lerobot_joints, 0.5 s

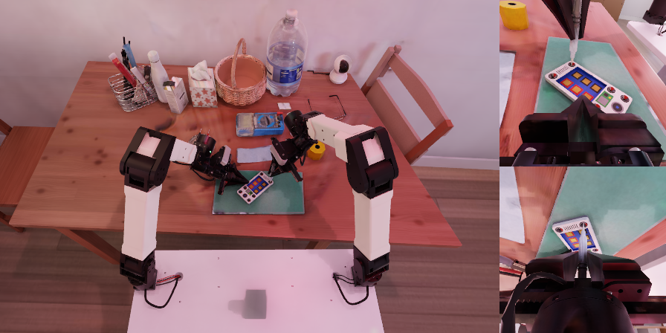R joints 23 117 84 -54 -36 -92, 316 -64 73, -23 53 -82, -91 -41 -1, 11. L joints -21 124 67 -15 63 64, 310 23 25, -21 -89 -40, -97 15 16, 0. Camera -165 32 923, 51 -2 -86, -1 -100 2
{"right_j1.pos": 22.7, "right_j2.pos": 117.4, "right_j3.pos": 84.2, "right_j4.pos": -54.3, "right_j5.pos": -36.1, "right_j6.pos": -92.3, "right_grip.pos": 13, "left_j1.pos": -20.8, "left_j2.pos": 124.3, "left_j3.pos": 66.8, "left_j4.pos": -15.1, "left_j5.pos": 63.4, "left_j6.pos": 63.8, "left_grip.pos": 0}

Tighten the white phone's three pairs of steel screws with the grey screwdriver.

{"right_j1.pos": 24.4, "right_j2.pos": 106.3, "right_j3.pos": 67.1, "right_j4.pos": -31.8, "right_j5.pos": -31.0, "right_j6.pos": -61.7, "right_grip.pos": 0, "left_j1.pos": -20.7, "left_j2.pos": 124.7, "left_j3.pos": 67.1, "left_j4.pos": -15.7, "left_j5.pos": 61.3, "left_j6.pos": 63.7, "left_grip.pos": 0}
